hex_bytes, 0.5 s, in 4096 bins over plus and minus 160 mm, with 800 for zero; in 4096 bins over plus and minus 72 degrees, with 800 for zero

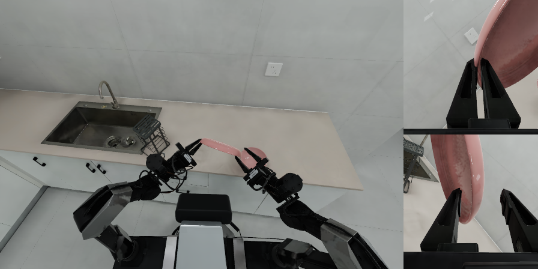R 135 543 361, -62 -18 76, 67 -62 40, 38. L -18 529 411, 75 -25 61, 62 59 -52, 5. Camera 903, -2 76 64, 100 2 0

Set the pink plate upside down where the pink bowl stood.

80280190C800800800933800800800800800800FFF
